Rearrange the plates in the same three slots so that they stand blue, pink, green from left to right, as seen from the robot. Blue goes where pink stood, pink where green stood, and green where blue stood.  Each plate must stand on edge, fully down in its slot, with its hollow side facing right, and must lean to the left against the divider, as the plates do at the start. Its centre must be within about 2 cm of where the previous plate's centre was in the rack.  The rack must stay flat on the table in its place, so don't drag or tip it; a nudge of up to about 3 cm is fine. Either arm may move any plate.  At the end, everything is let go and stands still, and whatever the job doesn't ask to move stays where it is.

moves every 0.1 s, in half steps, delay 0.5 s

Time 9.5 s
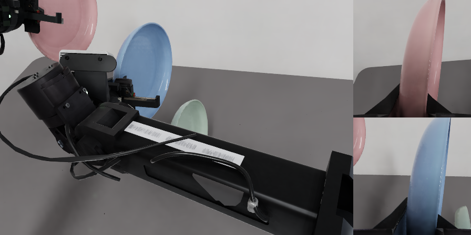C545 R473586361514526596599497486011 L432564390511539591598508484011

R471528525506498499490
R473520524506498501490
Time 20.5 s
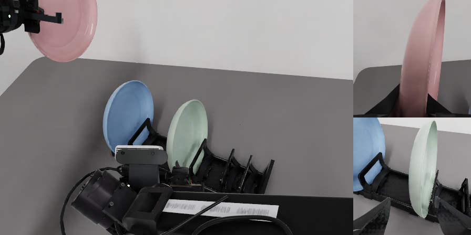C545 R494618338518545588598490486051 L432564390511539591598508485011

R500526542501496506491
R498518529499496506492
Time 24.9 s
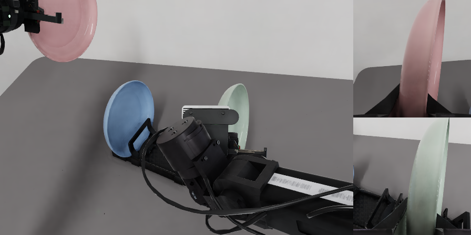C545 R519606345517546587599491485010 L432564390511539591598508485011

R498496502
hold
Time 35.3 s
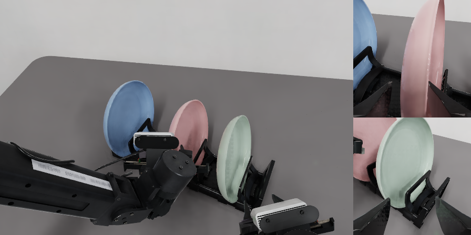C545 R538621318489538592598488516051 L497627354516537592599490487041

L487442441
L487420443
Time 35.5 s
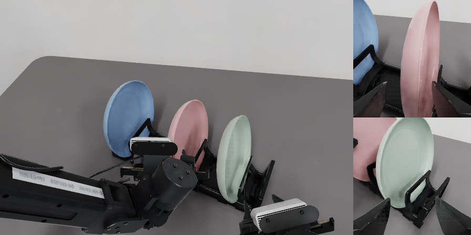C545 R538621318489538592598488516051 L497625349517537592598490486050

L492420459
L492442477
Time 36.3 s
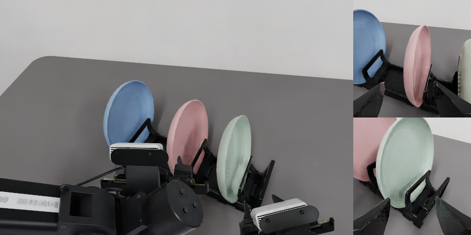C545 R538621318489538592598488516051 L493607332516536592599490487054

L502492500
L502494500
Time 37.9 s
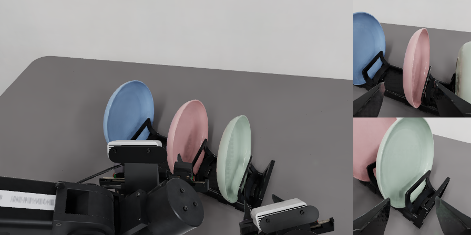C545 R538621318489538592598488516051 L494606332517536592598488487054

done
